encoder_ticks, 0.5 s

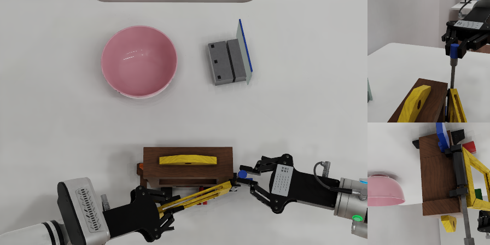R joints 3 110 -81 -65 -80 -86 255, 288 -92 195, 25 93 -25, -97 26 0, 13. L joints -2 -94 136 88 -113 -29 96, 250 21 127, 30 -81 -50, -94 -35 -1, 11. Camera 165 5 950, 27 0 -96, 0 -100 0
2081,3302,1121,1308,1140,1071,4946,13,2031,978,3591,3054,760,1723,3138,11

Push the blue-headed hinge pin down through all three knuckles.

2098,3308,1121,1372,1139,1071,4895,0,2031,978,3591,3054,760,1723,3138,0
